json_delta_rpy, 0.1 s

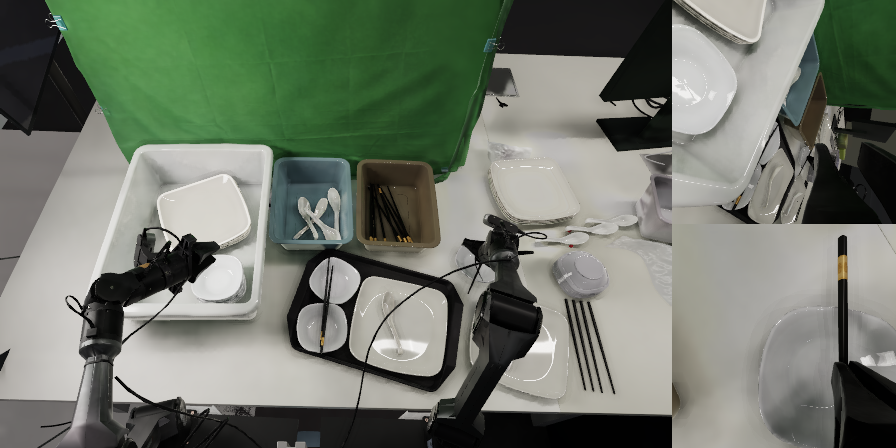R 439 -460 51, 35 -19 -92, -49 -87 -1, 6. L 298 219 280, 70 -50 -51, 37 -36 86, 29. Camera -115 -37 1039, 55 -1 -84, 3 -100 3

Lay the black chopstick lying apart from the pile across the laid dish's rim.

{"right": {"grip": 0.03}, "left": {"grip": 0.30}}
